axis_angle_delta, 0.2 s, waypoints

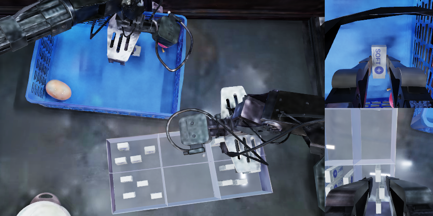R 98 -149 96, -1 14 -99, 99 12 0, 17. L 323 54 39, 0 0 -100, 98 -19 0, 20. Camera 1 0 729, 24 -4 -97, -1 -100 4

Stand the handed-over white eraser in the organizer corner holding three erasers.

right position: 2.7 1.0 5.3; rotation: 0.17 0.32 -0.93 17.3; gripper: 1.8
left position: -0.8 0.1 4.9; rotation: -0.71 0.48 0.51 4.7; gripper: 0.0
